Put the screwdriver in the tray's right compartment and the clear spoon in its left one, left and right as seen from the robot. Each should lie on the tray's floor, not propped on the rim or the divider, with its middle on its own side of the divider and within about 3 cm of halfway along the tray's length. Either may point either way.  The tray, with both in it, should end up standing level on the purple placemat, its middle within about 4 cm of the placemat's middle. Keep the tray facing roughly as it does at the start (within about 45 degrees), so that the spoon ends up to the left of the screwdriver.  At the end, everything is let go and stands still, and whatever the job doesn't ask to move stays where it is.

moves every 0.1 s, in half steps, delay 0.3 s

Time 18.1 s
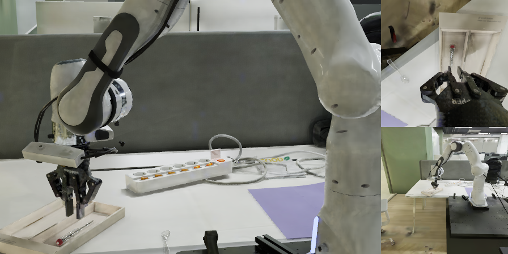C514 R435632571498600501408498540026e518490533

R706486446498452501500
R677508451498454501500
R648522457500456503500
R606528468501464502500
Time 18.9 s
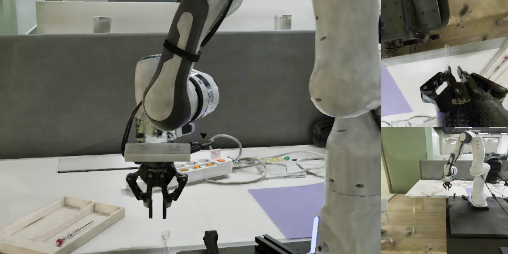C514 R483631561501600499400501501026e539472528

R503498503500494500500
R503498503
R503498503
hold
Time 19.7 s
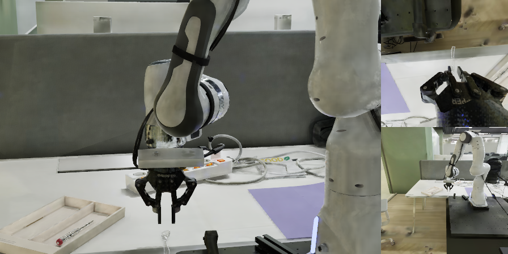C514 R487633560500600500400500494026e539472528

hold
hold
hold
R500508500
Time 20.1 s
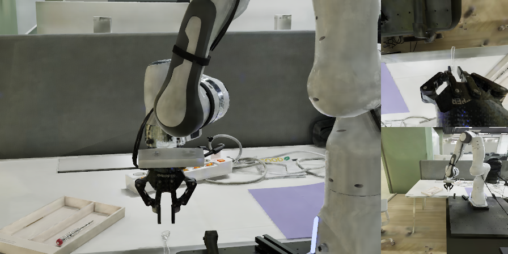C514 R486633560500600500400500493026e539473529

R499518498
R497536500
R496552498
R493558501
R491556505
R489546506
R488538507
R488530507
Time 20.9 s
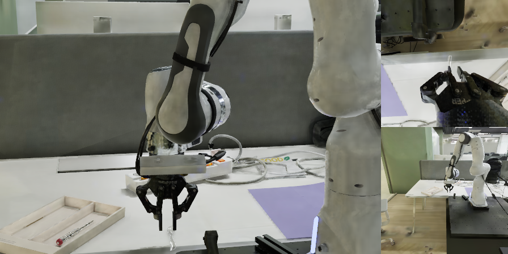C514 R487637558500600499400500492026e537475531

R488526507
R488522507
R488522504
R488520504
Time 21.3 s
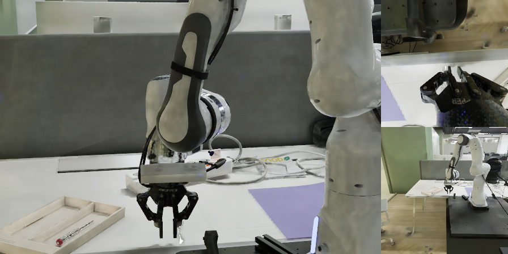C514 R487641559501600498400500492026e534477533

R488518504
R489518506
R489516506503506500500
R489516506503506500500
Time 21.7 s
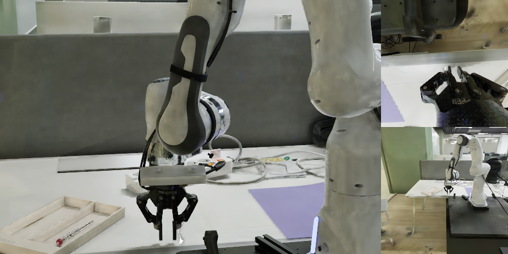C514 R487642559500600498400500492026e533478534

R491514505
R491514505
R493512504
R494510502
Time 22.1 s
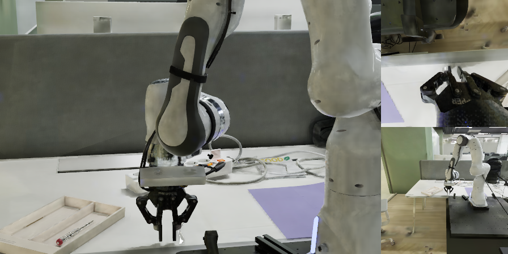C514 R487643559500600498400500492026e532479534

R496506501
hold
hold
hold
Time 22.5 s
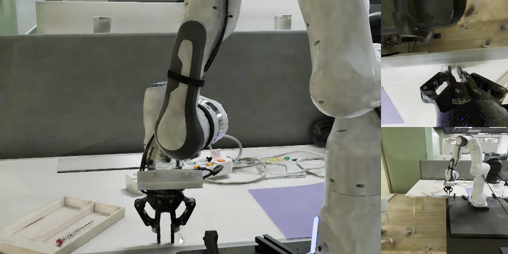C514 R486645559500600499400500494026e530480534

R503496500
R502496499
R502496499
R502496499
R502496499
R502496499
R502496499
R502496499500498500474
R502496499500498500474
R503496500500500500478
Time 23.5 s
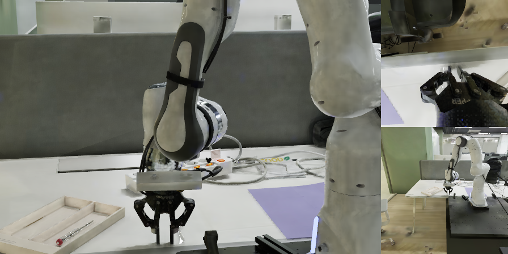C514 R486645559500600500400500495026e530481534

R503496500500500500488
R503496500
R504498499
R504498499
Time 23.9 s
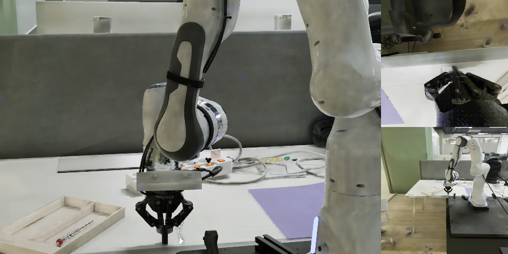C514 R485645559500600500400500494001e530480534

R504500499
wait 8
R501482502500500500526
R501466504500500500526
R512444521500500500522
